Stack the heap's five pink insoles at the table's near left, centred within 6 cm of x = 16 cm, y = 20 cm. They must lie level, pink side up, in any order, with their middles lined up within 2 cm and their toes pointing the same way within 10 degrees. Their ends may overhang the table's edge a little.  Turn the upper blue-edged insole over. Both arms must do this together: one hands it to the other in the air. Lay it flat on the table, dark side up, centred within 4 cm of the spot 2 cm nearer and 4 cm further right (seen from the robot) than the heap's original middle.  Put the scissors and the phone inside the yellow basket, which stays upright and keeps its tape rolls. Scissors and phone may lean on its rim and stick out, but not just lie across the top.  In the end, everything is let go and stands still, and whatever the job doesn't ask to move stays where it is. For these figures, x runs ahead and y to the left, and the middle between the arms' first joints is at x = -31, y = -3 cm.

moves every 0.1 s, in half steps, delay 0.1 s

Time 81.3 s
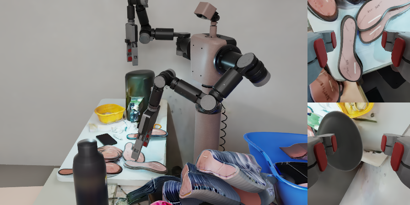C520 R463623797500600500466500594106e486569819 L478697623472594521542492591106e562623593

L439472584517518517500
L445474576516516514500
L448476573517514512500
L463490550511510510500
L477504534508506507500
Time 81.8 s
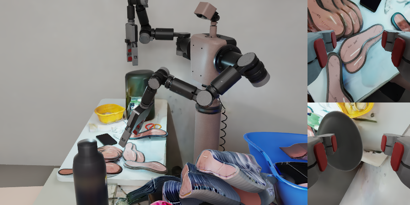C520 R463623797500600500466500594106e486569819 L464691642464585539556486582106e559620598

L489520517
L499530504
L502520501
L502504501
hold
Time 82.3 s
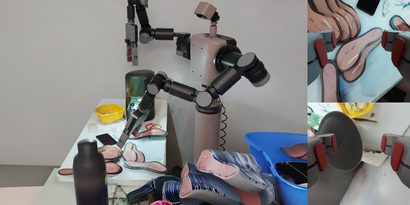C520 R463623797500600500466500594106e486569819 L463696644464584541556484581106e559622599

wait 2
L501520492
L501538481
L504550476499500497500
L505556474
L503544486
